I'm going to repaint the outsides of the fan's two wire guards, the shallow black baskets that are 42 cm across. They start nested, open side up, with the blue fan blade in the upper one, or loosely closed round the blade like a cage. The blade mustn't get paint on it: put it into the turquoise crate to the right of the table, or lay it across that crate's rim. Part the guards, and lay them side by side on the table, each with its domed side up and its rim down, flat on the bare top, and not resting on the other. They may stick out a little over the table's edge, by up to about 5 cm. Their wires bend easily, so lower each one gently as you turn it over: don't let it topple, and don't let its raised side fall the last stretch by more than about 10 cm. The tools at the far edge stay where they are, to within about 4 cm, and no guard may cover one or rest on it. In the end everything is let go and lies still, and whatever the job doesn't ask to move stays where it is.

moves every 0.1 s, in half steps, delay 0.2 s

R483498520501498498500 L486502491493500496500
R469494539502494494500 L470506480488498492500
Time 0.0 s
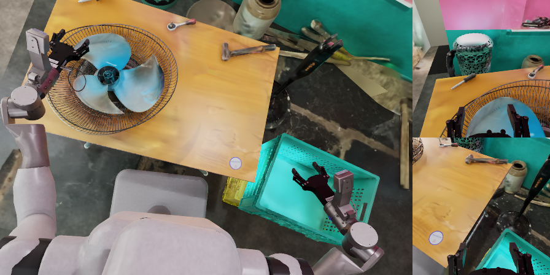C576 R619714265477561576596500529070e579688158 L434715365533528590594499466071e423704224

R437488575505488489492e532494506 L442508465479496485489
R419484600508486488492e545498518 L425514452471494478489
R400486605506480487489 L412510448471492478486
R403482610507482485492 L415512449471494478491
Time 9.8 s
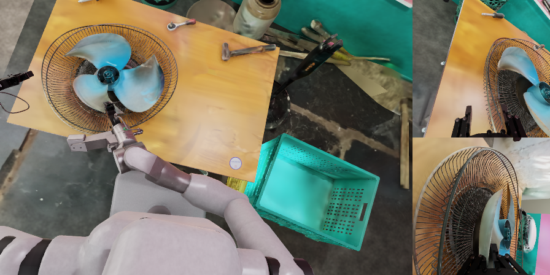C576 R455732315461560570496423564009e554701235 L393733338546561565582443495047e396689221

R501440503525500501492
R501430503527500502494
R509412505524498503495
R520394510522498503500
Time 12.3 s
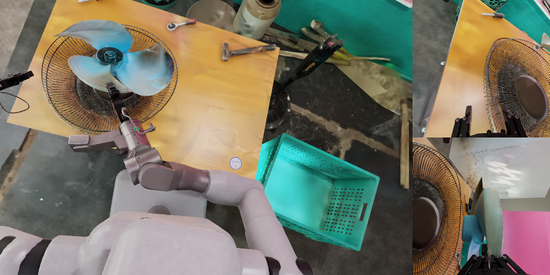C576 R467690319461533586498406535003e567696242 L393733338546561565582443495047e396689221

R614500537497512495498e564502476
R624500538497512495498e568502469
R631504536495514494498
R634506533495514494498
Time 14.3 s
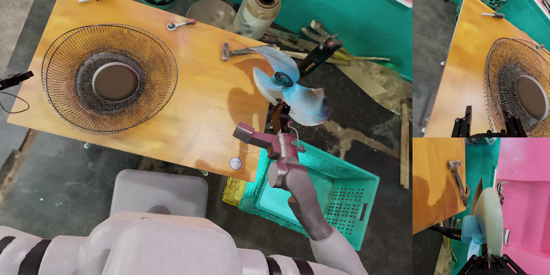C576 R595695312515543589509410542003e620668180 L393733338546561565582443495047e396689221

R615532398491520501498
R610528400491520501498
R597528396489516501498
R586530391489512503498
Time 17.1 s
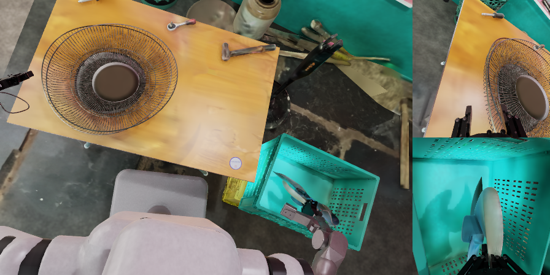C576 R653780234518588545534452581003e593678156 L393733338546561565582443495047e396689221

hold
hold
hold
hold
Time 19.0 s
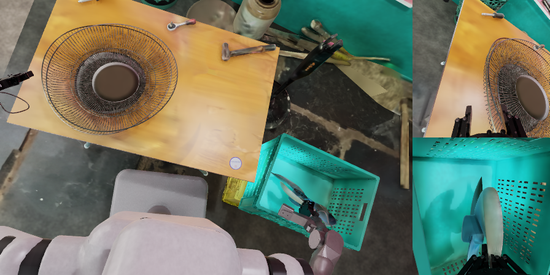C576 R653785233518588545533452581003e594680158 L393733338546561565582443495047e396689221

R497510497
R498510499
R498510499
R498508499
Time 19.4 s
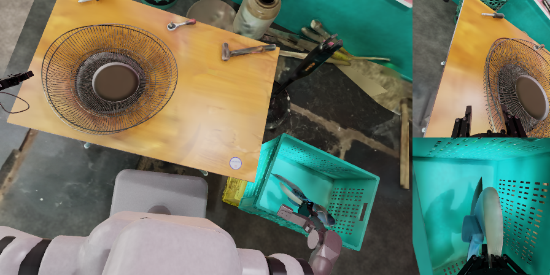C576 R653786232518588545533452581003e594680158 L393733338546561565582443495047e396689221

R500508500
R500508500
R500508500
R499508502
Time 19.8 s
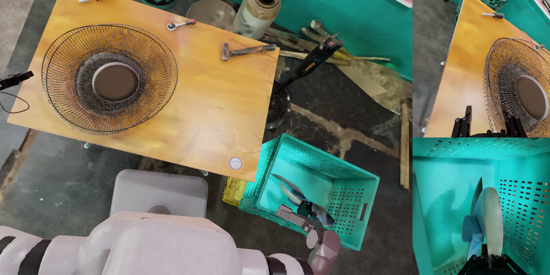C576 R653788232518588544533452581003e594681159 L393733338546561565582443495047e396689221

R499508502
R499508502
R500508500
R500508500
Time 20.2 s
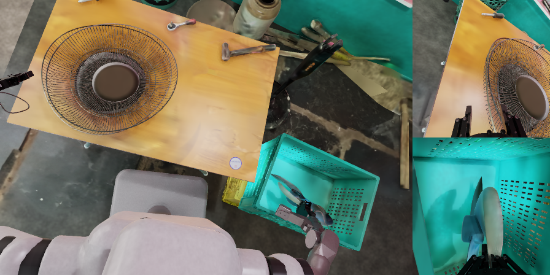C576 R653790232518588544534452581003e594682160 L393733338546561565582443495047e396689221

R500508500
R501508503
R499508502
R498508499
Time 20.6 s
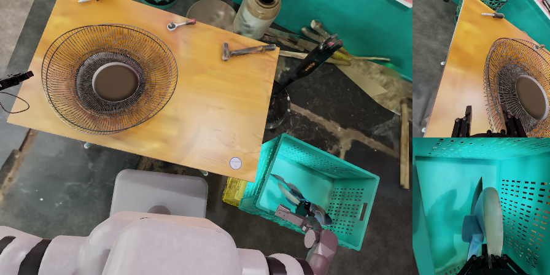C576 R653791232518588545534452581003e594683161 L393733338546561565582443495047e396689221

R498508499
R499510497
R499512497
R500500500
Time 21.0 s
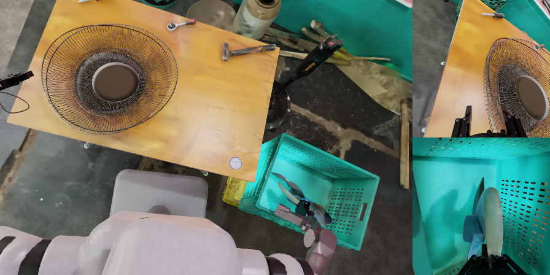C576 R653792233519587545533451581003e594683161 L393733338546561565582443495047e396689221

R500500500
hold
hold
hold
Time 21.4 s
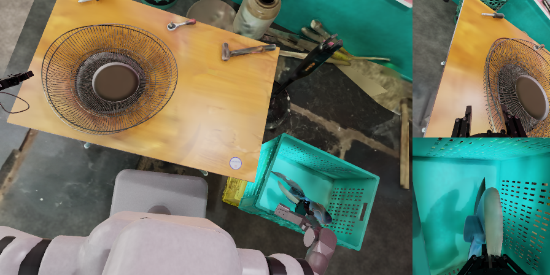C576 R653793233518587545533452581003e594684162 L393733338546561565582443495047e396689221

hold
R501502498500500500514
R500500500500500500506
R499500502500500500515
R499500504502500501511
R501500503502500501523
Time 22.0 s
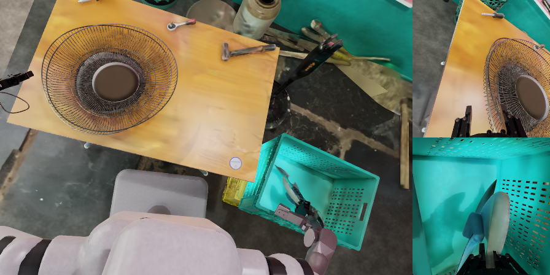C576 R653793233518588545533452581013e595684162 L393733338546561565582443495047e396689221

R501500503500500500516
R497484495500500500518
R495470488500500500510
R490446470500502500506
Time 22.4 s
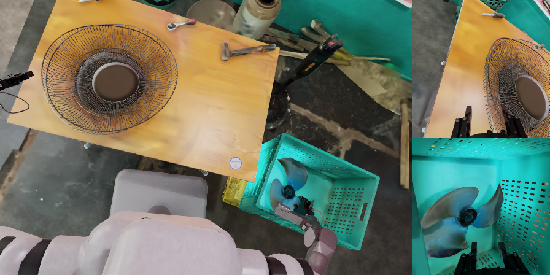C576 R653791234518587546533451581039e594682160 L393733338546561565582443495047e396689221

R483428459
R474416483505504504500
R465414512512508508500
R453410557522512515500
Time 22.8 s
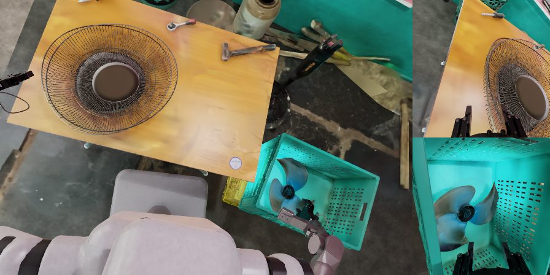C576 R650778230517587547535450579044e590677153 L393733338546561565582443495047e396689221

R446410580528514519500
R445408596530514520500
R444410594529516522500
R442416599533518523500
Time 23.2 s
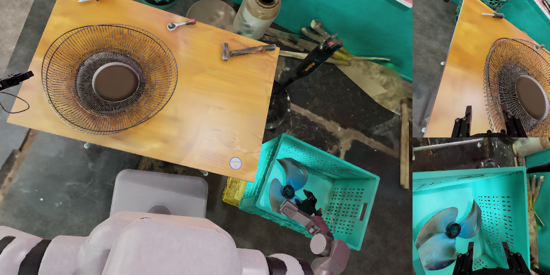C576 R639759245511579560550443565044e584676148 L393733338546561565582443495047e396689221

R440424599533520527500
R434448597535526536500
R430466598538532541500
R426478598538534547500
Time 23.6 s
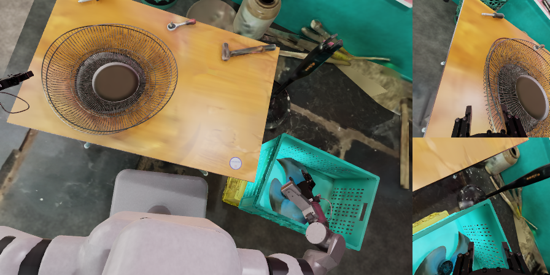C576 R627744265507565576571443542044e575682151 L393733338546561565582443495047e396689221

R425478600539534550500
R418478602532534552500
R409478604525532556500e452536548
R402472608520528558500e466532550
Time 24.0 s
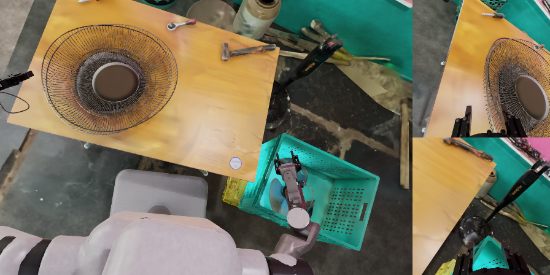C576 R612741284509548588594467509044e562692160 L393733338546561565582443495047e396689221

R394476605513524559500
R390472604508518557500
R387470601500512552500e467530573
R387468595494506546500e486528573
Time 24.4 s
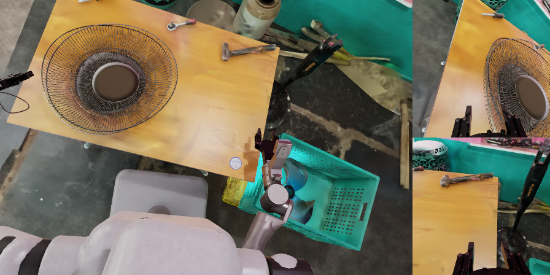C576 R591737304506544590599509489044e552699173 L393733338546561565582443495047e396689221

R377470592488498545500
R377470587486494540500
R375468585485490535500e493518598
R371470577481482528500e510514604
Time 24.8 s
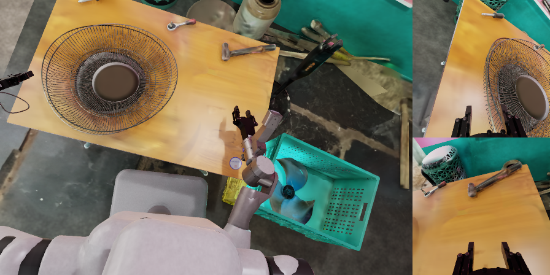C576 R567733322492553584591538484044e547704190 L393733338546561565582443495047e396689221

R371472571477474520500
R379472565479472514500
R385474561480472511500
R399484548480472502500
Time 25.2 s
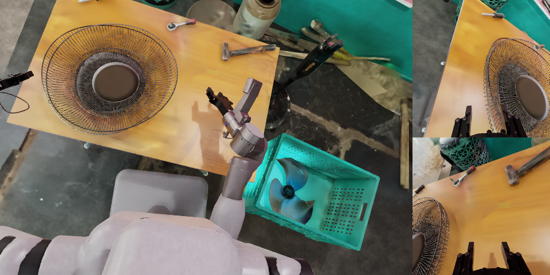C576 R540730335469564571585552490044e548706211 L393733338546561565582443495047e396689221

R407488542484472499500
R439498529487476494500
R460498521492484493500e540480559
R484500512495492496500
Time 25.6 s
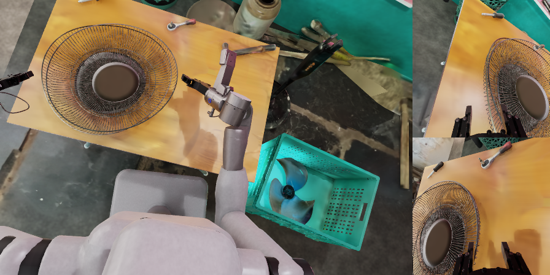C576 R521727342455571555585553500044e555703228 L393733338546561565582443495047e396689221

R498500506
R503502503
hold
hold
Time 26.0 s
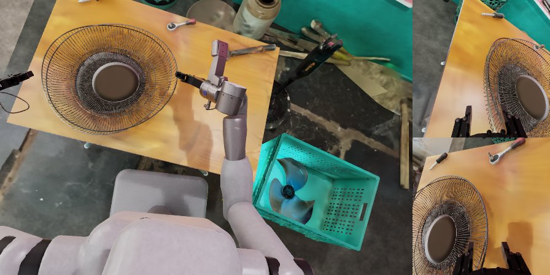C576 R519727344455573552585552502044e559701234 L393733338546561565582443495047e396689221

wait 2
R490518512
R480536525
R475546526
R475544526e531486528
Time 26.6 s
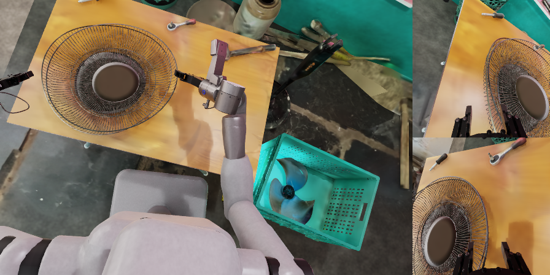C576 R516731346454572552585552502044e561700236 L393733338546561565582443495047e396689221

R480536523e533484529
R492532520
R492516512501500498460
R495506503501500498460
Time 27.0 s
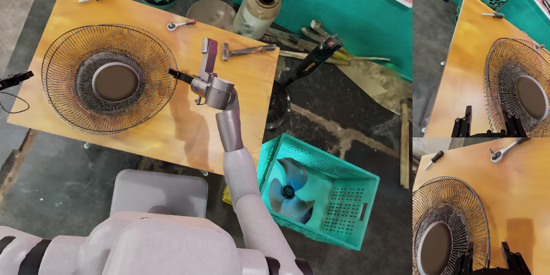C576 R512738351455572552585552502044e565698240 L393733338546561565582443495047e396689221

R496500501500500500470e521494507
R496498501500500500491e521494507
R506500502501500496495
R504500501501500498495
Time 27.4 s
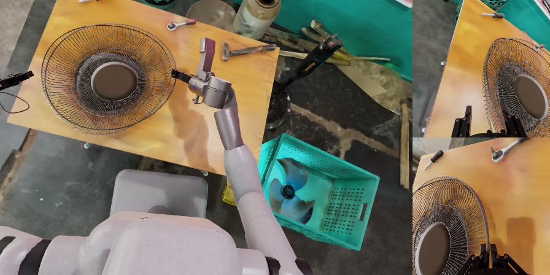C576 R511739351454573552585552502006e566697242 L393733338546561565582443495047e396689221

R503476499507500498495
R505452497511500497495e531500493
R505432497518498497495e538500493
R509424499521496494496
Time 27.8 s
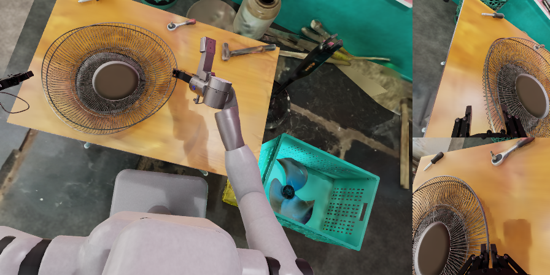C576 R512734351456571555586551503006e568697241 L393733338546561565582443495047e396689221

R510408495516498488496
R511400491509498484497
R508382494507498483497
R504370495506498481497e482472545
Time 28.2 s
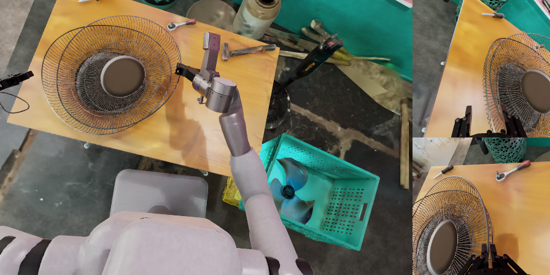C576 R516718350463570561591541509004e571696242 L393733338546561565582443495047e396689221

R499378496507498485497e487468548
R501392498507498485497
R496438499504498495497
R487470500e507490513
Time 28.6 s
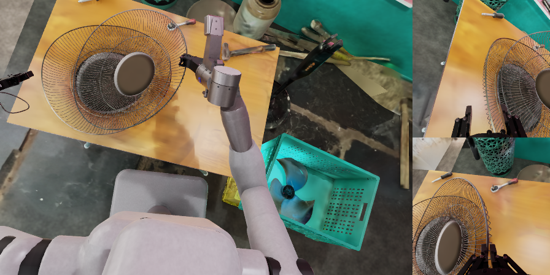C576 R519697349473574562596527509004e567693248 L393733338546561565582443495047e396689221

R492494498e513494506
R494494498
R494494498
R494494498
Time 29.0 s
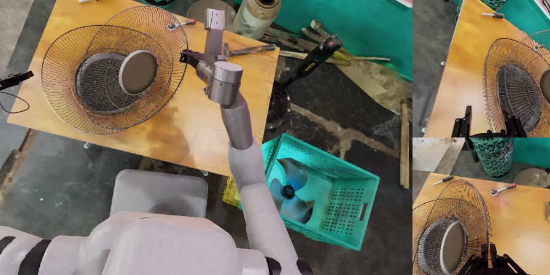C576 R519694349472573563596528510005e566691250 L393733338546561565582443495047e396689221

R494496498
R496498499
hold
hold
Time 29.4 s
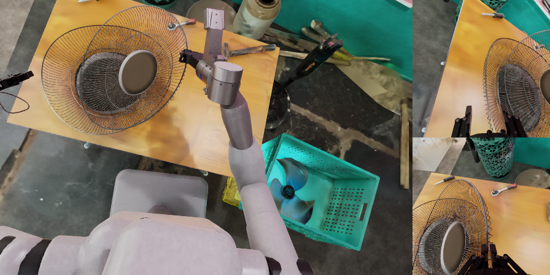C576 R518694349472573563595528511005e567690251 L393733338546561565582443495047e396689222

hold
R499480502500496494497 L510512514498500499500
R501460503502490488497 L523522528496500501500
R504424508503482482497e619390575 L535532542494500500500
R517404514504478472496e637342584 L542536548494500500500
R543388524511478466496 L535532542
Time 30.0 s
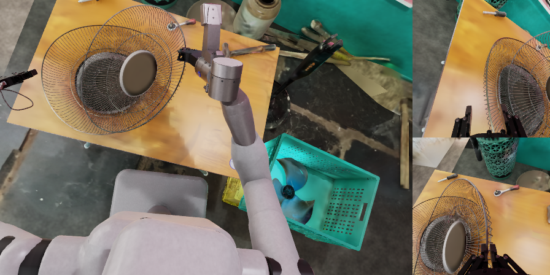C576 R514687347469575558595524520005e573681257 L396737342545563563582443497047e398690226

R537384522511478470496 L529526534e505496531
R538392514510474476496e556366523 L520522525e500494521
R548394513511470478496 L514522517
R563396513512472476496 L507512511498500499460
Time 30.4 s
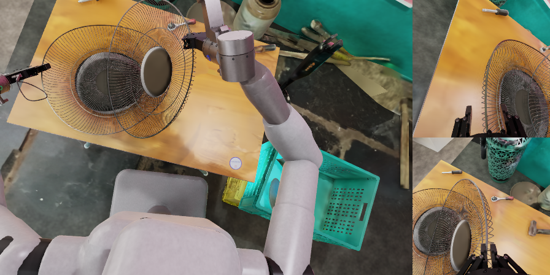C576 R519666349472578556591504540006e591652266 L403743349546564562582443498047e401691232

R573392514512474474496e560296449 L503504503498500499460
R578404512514470475496e544334438 L500500500500500500468
R583412509516466476496e537378436 L500502500500500500488
R589428504518460476496e538404432
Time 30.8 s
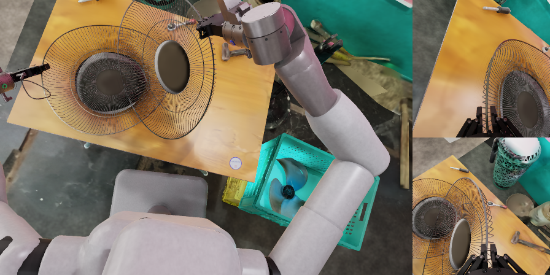C576 R526651349469578554580491559005e602623262 L403744351546564562582443498005e401690234

R592438501518456474496e537416428
R595448498519454472496e536430430 Le490492499
R595456496520454470496e535448435 Le488490498
R583476496522458475496e536480446 L496502499
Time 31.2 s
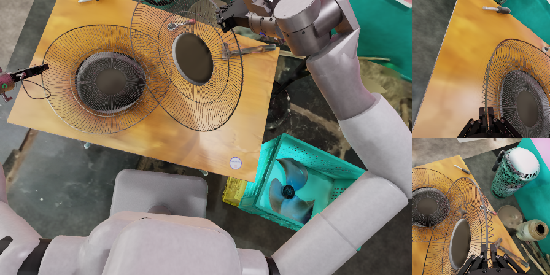C576 R536642350464576554561476575006e608610253 L404744351546563562582443498005e401690234

R560494502524468484496
R537512497521468488496 L494484500503500505497
R534514498520470489496 L489468503503500509497
R532514499522470490497 L482446505505500516497
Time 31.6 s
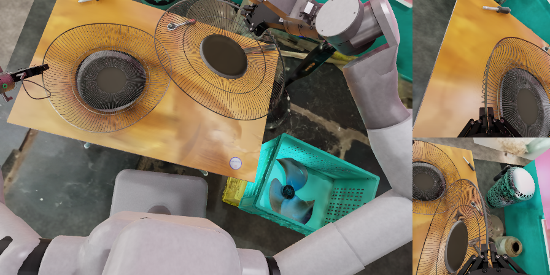C576 R547640348458573554531456584005e615607244 L403744350545564562583444498004e399689233

R530520499522470490497 L479430508509502519497
R520528496523470493497 L469420511507502523498e468472490
R512532495527472494498 L461418511505500525499e461462496
R507528498522480496498e521540486 L466428508504502522499
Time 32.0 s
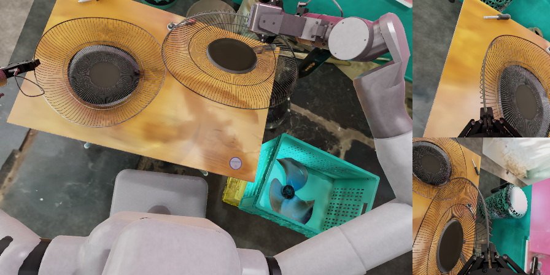C576 R551644347450567554506440580003e620612239 L398733351536568564590456497002e396687232

R505522497515486498498e515534492 L477440507501502517499
R503506503508494502499 L489464507501502509499
R505498506 L500480508
R504492508 L507492504
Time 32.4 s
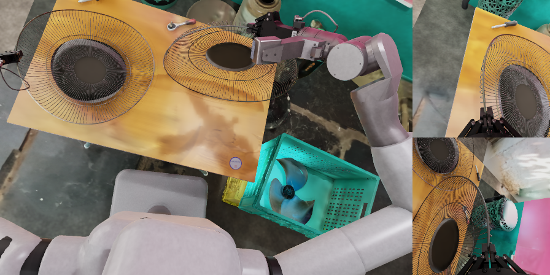C576 R551649345445563555495432573003e623617236 L391722352526572564595468497002e392682232

R504492508 L510494503
R504492508 L510494503
R504492508 L508494502
R503496505 L504496501
L504496501
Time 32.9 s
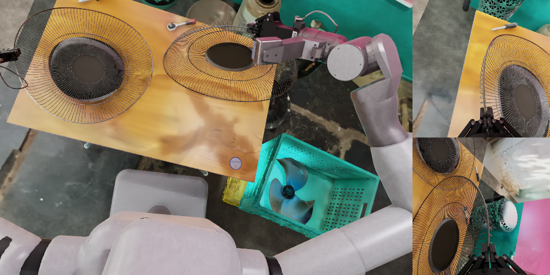C576 R552649346445562555495431573003e623617236 L391722352527572564595468496002e391682232

L502498501
hold
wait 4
R494506492511492497499 L513472504500500508499
R488514484523486494499 L525442508497500516499
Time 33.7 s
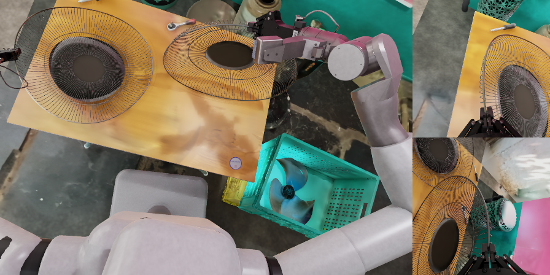C576 R552649346445562556496431572003e624618235 L392721352527572564595468496002e391681232

R482530469531480493498 L543402517499502525499
R479538460536474492499 L554382523499502531499
R486544437531482495499 L557376520495502542499e449388551
R496546419528492498499 L564370522495502549498e469388574
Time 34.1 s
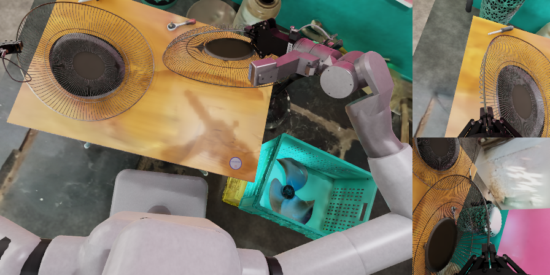C576 R549652342439551561483416552003e628623228 L399707355517576562598480497003e389675237

R499548403525496501499 L569366528497506551498e489384591
R500554398520498502499 L572362533498510554498e507376600
R502562400516500501499 L572364543502518555498e519360596
R502568404515500500499 L572366552504526554498e530340585
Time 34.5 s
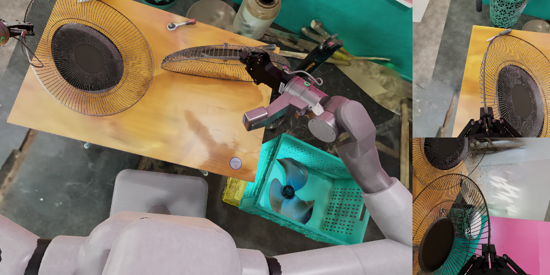C576 R548657325437535569481406530003e632632211 L413687358498581558599507493003e385655250

R502572406516500501499 L564380549507534552498e530330558
R502572406516502501499 L553390546509538551498e532332533
R502576406516502503499 L540400540512542550498e532352512
R503578409518500503499e483474434 L534410533513542546498e529384501
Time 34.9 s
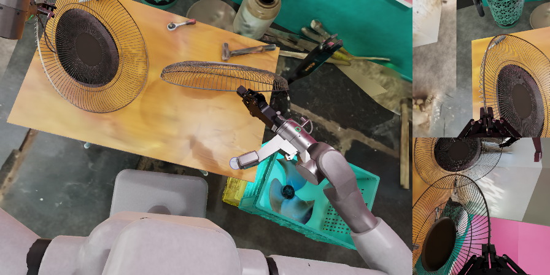C576 R549667307437522574480403512003e632638191 L428671366489578561590534473003e389632261

R503582409516500503514e489460461 L522434524515542534499
R499590403515500500506 L521456515514544523499
R497594407510500503510 L517472507511544518499
R497594413506500502505 L514472509513544519499
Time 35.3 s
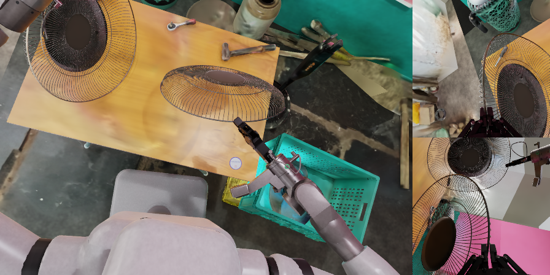C576 R550679289437507577481402493010e630636181 L436659371493570571565557450002e392615260

R495600421494500500515 L509472511516544517499e486476464
R494604425481500500511e517494560 L510474509514544517499e485486468
R495604434479500500517e517504572 L503476509514544515499
R490612432479498502512 L501480511518544510499
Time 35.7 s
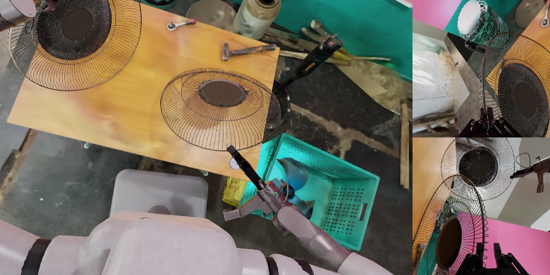C576 R551697275438506578481402492024e631636186 L441655371512565575537567436002e388612254

R492614439479498502517 L493486510519542508499
R492614445479496500511 L493488510517544507499
R491612455482496498516 L493490508519544508499e485532493
R489614461483498501511 L491492508519542508499e489534501
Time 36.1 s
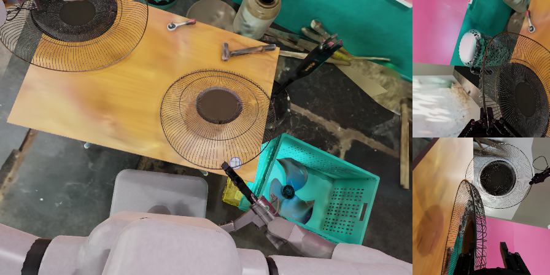C576 R551718264438515577482402505045e633642200 L444653372536558573509576436002e384615249

R487614467483498501516e482578536 L492502498522540503499
R487614467485496500510e478578518 L494506492529538503499
R494596473490500499508 L491516474529530501499
R490580478492498500500 L489524461527522500499
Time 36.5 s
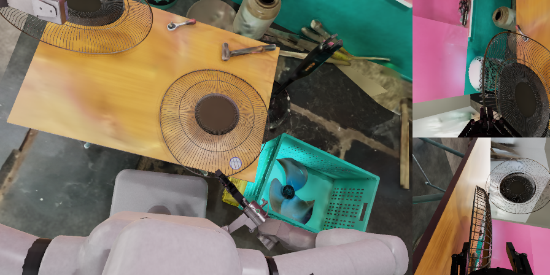C576 R550740260438522575481403513064e630655210 L445654370557548566486586450002e381622246

R491564487 L492530432527512500499
R493558489 L494534412526502498499
R492552485 L495544406524500497499
R492548479 L497552409524500497499
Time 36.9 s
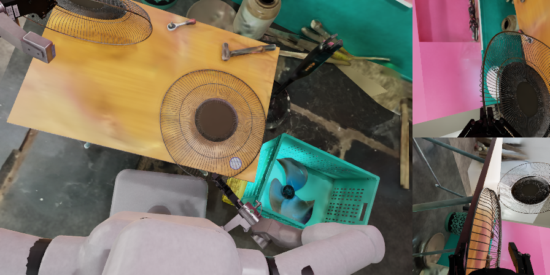C576 R550754258438524574481403515067e626666213 L443658357564533569482594471002e376631235

R493532450e489528476 L496558411521500498499
R492516424e495518463 L494562412520498498499
R496486425 L492566416520498498499e503514423
R496462444 L492570416521498498499e504494439
